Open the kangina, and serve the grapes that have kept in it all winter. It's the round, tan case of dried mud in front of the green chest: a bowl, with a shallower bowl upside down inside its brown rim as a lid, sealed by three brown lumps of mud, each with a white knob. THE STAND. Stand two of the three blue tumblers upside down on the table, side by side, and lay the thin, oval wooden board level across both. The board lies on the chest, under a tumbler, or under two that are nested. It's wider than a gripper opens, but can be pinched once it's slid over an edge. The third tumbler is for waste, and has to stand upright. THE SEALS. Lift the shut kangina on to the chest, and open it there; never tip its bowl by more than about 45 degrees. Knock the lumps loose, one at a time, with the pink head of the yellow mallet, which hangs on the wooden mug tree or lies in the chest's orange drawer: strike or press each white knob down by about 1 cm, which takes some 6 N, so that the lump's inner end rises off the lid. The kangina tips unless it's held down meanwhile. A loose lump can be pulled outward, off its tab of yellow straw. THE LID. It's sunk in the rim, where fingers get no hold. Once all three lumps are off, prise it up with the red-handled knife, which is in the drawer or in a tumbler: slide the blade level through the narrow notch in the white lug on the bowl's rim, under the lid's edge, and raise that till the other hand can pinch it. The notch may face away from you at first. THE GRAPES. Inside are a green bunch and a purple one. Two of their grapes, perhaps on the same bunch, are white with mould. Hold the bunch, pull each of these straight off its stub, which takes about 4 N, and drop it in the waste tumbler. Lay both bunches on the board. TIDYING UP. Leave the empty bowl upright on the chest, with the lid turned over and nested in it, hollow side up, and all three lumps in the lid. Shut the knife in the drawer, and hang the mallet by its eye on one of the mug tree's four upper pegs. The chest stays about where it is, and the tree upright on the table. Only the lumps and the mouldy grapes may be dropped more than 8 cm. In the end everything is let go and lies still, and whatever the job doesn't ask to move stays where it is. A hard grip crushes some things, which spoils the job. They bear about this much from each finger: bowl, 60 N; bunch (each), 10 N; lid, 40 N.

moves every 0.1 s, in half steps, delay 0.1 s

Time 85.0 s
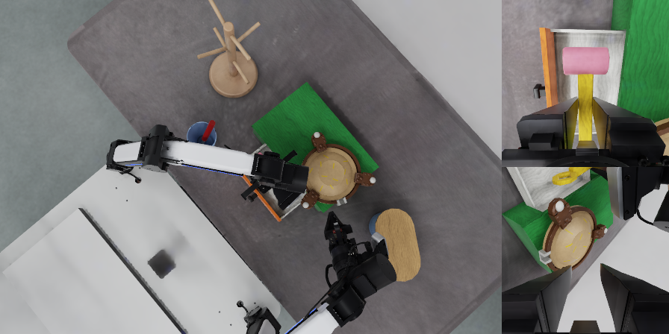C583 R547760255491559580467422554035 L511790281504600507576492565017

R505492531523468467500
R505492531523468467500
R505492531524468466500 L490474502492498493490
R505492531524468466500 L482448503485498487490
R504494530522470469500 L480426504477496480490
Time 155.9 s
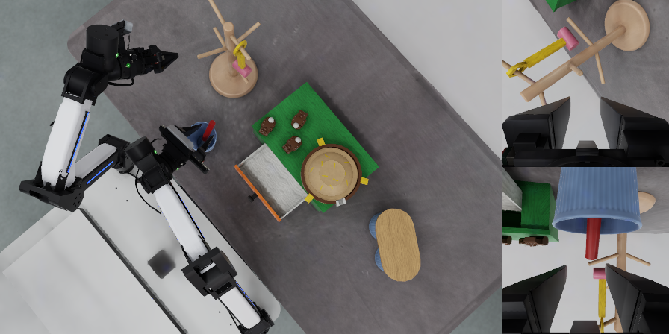C583 R470785310563540566427503568046 L453750348571559539431571517034

R495510503
R495508503504502495500
R496510502504502495500
R497506500
R501504498
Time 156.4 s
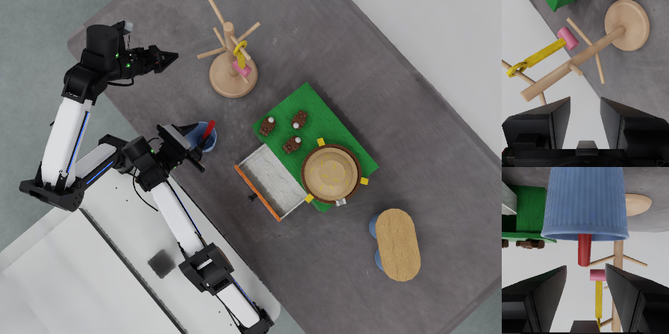C583 R468787311564539567427503568046 L453750348571559539431571517034

hold
hold
hold
hold
hold
hold
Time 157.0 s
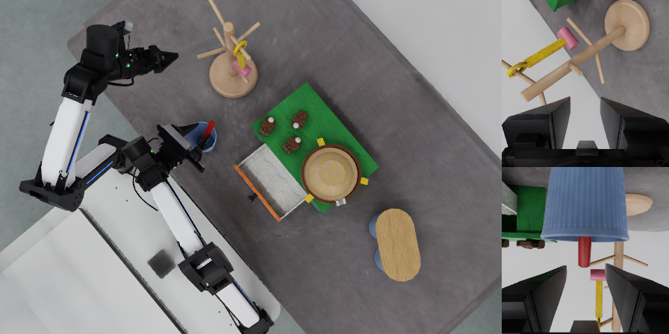C583 R468787311564538566427503569046 L453750348571559539431571517034

hold
hold
R510506506498500499489
R517508514498500499489
R518508518498500499493
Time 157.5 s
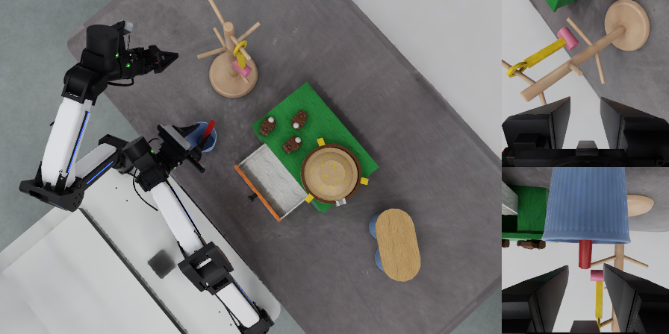C583 R469788312565537566428504569039 L453750348571559539431571517034

R517508517
R514510515
R507508514
R507508514
R507508514
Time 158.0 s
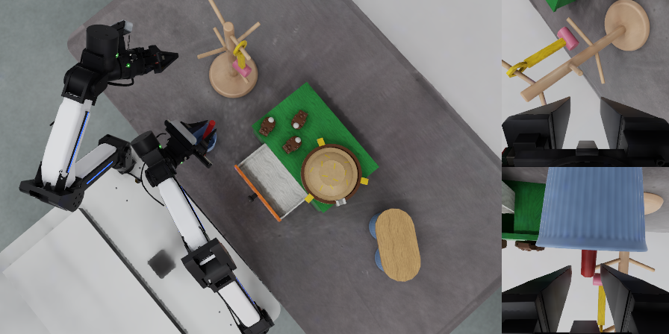C583 R473789315566537565428505570035 L453750348571559539431571517034

R508510512
R503508508
R500504506
R496502505
R497502503
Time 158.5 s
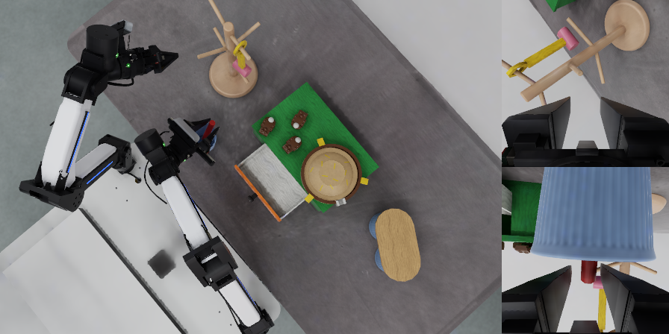C583 R475790316566537565428505570035 L453750348571559539431571517034

R497502503
R497502503
hold
hold
hold
hold
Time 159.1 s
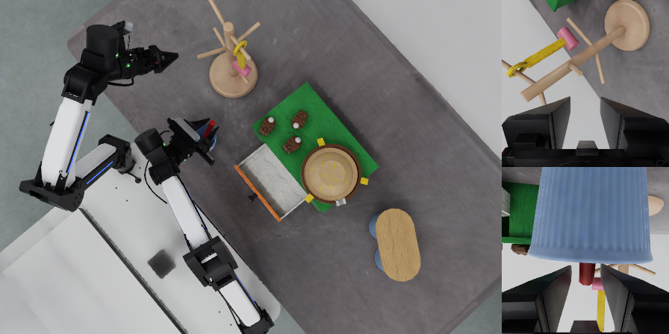C583 R474791316565538566428505569035 L453750348571559539431571517034

R500500500500500500466
R500500500500502500466
R500500500500502500481
R500500500501500498485
R500500500501500498485
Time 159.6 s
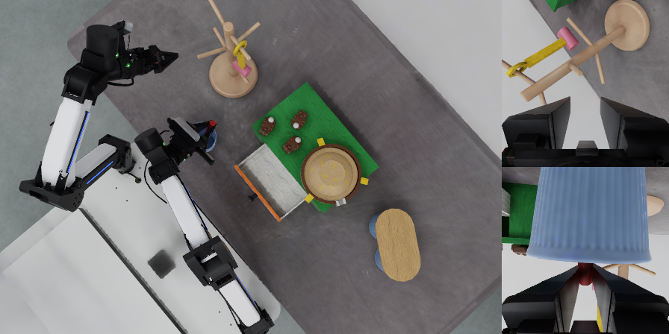C583 R474791317565538566428504569016 L453750348571559539431571517034

R500500500500500500485
hold
hold
hold
hold
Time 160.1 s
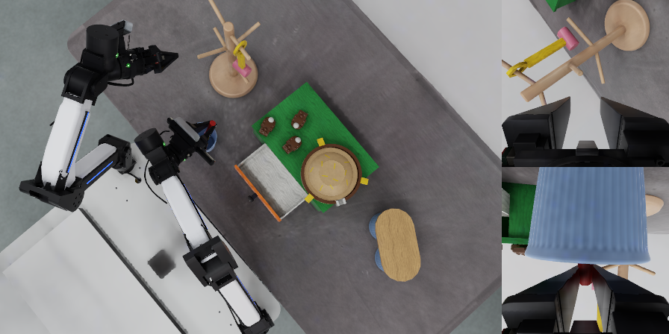C583 R474791317565538566428505569016 L453750348571559539431571517034

R509478508
R515460516
R519442521
R523436522
R518428518
R514424515
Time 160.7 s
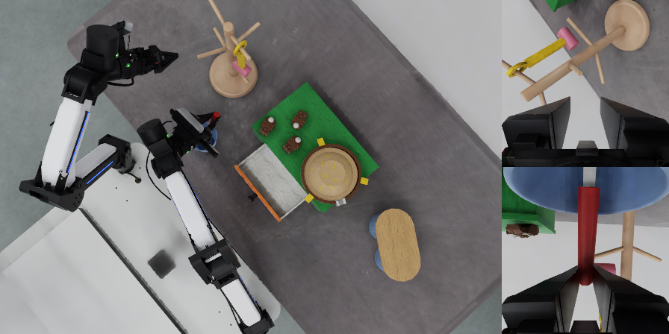C583 R479778321566537565428504570016 L453750348571559539431571517034

R508428507
R506436502
R503450500
R503460500
R500482500
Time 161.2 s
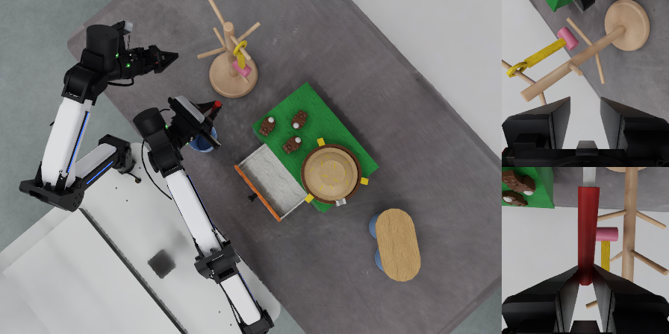C583 R480761323565537566428503570016 L453750348571559539431571517034

hold
R500504500
hold
hold
hold
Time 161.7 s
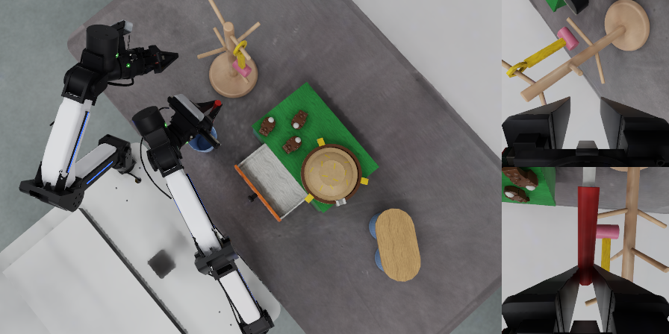C583 R480761323566538565428505569016 L453750348571559539431571517034

hold
hold
hold
hold
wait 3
R512500474499506504490 L499500502500500500486
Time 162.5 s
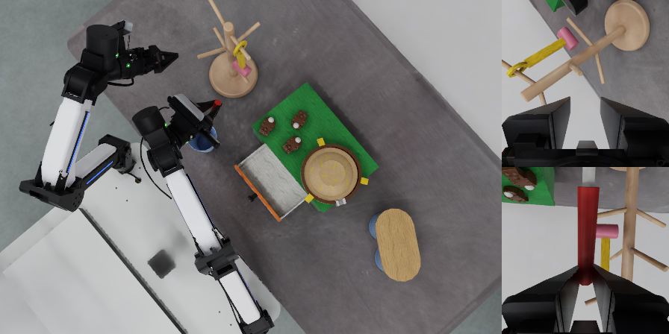C583 R480761323565538566428505569016 L453750348571559539431571517034

R524500447499512510490 L499500502500500500486
R532496432501518514490 L500500500501500498493
R533498428500518516490
R531504427497518516490
R521504452499512510490
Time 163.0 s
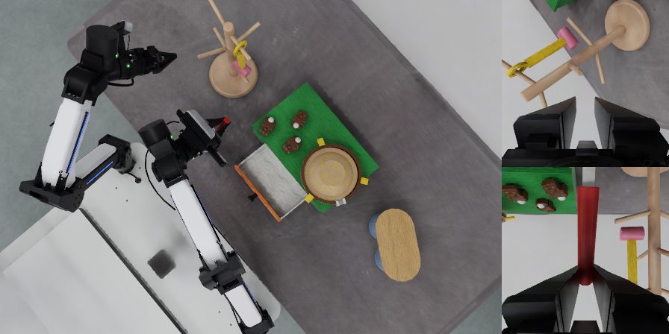C583 R487761308568545557436499577016 L453750348571559539432571517021

R523502451499514510490
R528504440498516511490
R534500427498518514490
R525498450499514510490
R525500450499514510490
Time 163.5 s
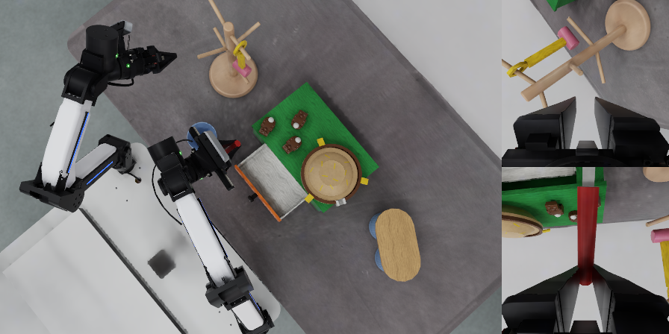C583 R492760296570551550444495583016 L453750348571558539432571517021

R529504438498518511490
R534498427498520514490
R524498447499514510490
R526500448499516510490
R529502438498518511490
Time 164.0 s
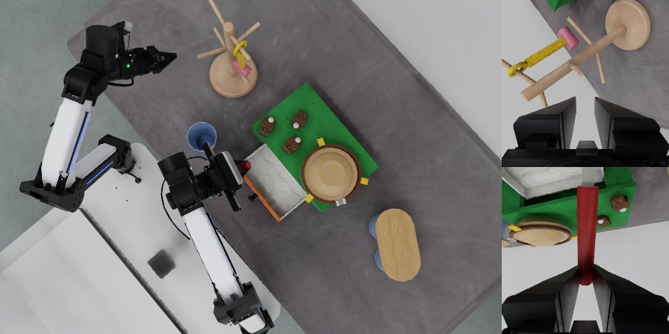C583 R498760284570558542455490589016 L453750348571558539432571517021

R537500426498522514490
R527498447499516510490
R529502448499518510490 L515500486498498499500
R535506441498520511490 L529502472497496495500
R540504432498524514490 L532502469497492492500
